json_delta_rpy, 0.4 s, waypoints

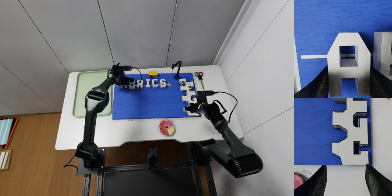R 231 -297 174, 49 0 -87, 0 -100 0, 50. L 493 142 52, 21 -2 -98, -2 -100 2, 42. Camera -169 14 1057, 47 -3 -88, -6 -100 0

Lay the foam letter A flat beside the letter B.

{"right": {"position": {"x": 0.2, "y": 0.0, "z": 0.2}, "rotation": {"roll": 0.0, "pitch": -0.1, "yaw": 0.0}}, "left": {"position": {"x": -2.0, "y": -1.1, "z": -20.6}, "rotation": {"roll": 0.7, "pitch": 0.1, "yaw": -0.3}, "grip": 0.21}}
